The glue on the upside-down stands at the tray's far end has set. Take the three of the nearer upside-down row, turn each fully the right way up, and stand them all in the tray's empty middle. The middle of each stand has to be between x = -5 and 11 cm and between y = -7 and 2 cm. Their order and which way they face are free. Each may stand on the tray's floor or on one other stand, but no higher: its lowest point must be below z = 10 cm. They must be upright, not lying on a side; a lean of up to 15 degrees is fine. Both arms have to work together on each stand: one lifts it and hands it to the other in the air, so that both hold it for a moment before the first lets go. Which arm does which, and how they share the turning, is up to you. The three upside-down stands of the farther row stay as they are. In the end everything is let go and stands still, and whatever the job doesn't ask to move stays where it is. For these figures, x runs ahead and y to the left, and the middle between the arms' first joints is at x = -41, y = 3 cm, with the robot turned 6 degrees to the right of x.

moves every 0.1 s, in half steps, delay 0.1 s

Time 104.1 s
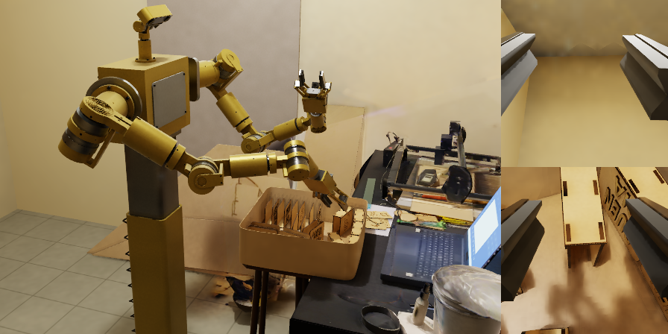C520 R572694691544572554580496440049e465636623 L547584719483430430403499525055e508674815

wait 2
R499510497502498497500
R501520496506498494500
R500530493507498497500
R500532493505498496500
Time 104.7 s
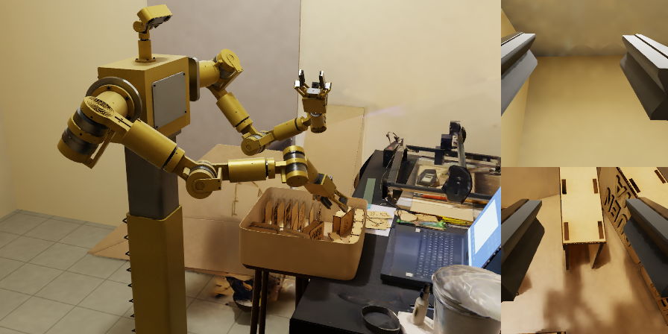C520 R572696691545569556581495441049e464639622 L547584719483430430403499525055e508674815

R501524498
R502522504503500499500
R506514509
R507512512
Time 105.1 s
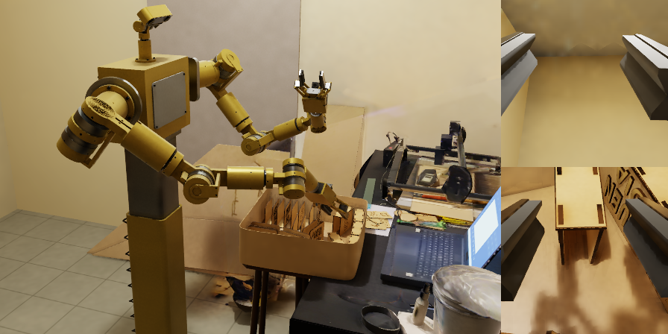C520 R573702690546567558581495442049e463641622 L547584719483430430403499525055e508674815

R506510513
R506510513
R507510512
R507510514
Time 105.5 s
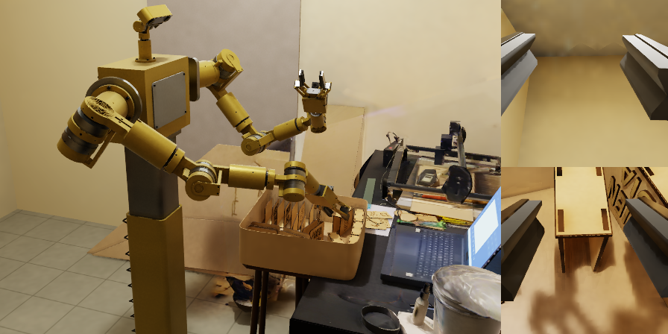C520 R574704692546567558581495442049e464639624 L547584719483430430403499525055e508674815

R507510514
R506508513
R504504508500500500470
R502500504500500500470
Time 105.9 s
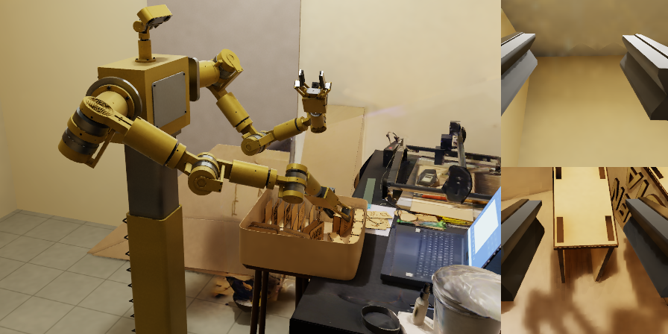C520 R576706695546567558581495442045e465635627 L547584719483430430403499525055e508674815

R499498502500500500479
R500500500500500500492
R500500500500500500492
R500500500500500500492
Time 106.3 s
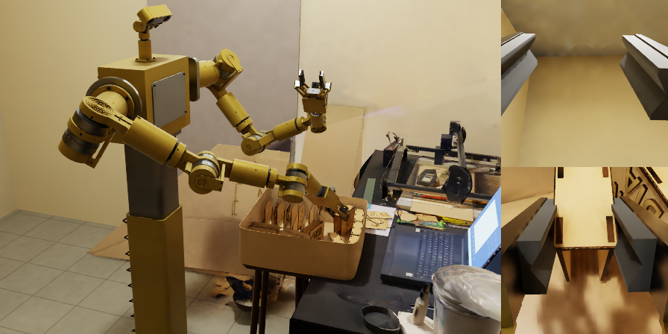C520 R576706695546567558581495442028e466634627 L547584719483430430403499525055e508674815

R493458496
R487416491
R487406484499498497490
R485408483502500497490
